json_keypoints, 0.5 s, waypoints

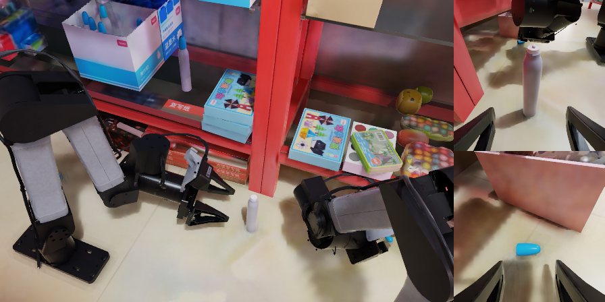R 271 -283 40, 57 -61 -54, -80 -57 -20, 50. L 199 32 79, 19 -95 -25, -98 -20 4, 69. Camera -221 -142 736, 63 25 -74, 38 -93 0
{"right": {"points": [202.8, -209.1, 105.6, 299.1, -263.1, 47.2, 243.5, -302.5, 33.4]}, "left": {"points": [177.0, 146.0, 108.4, 155.9, 22.9, 80.5, 242.8, 40.9, 76.7]}}

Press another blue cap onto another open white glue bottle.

{"right": {"points": [205.5, -208.6, 107.2, 301.8, -263.0, 49.1, 246.5, -301.6, 34.6]}, "left": {"points": [179.6, 141.2, 114.6, 156.2, 18.1, 88.6, 243.3, 33.7, 87.3]}}
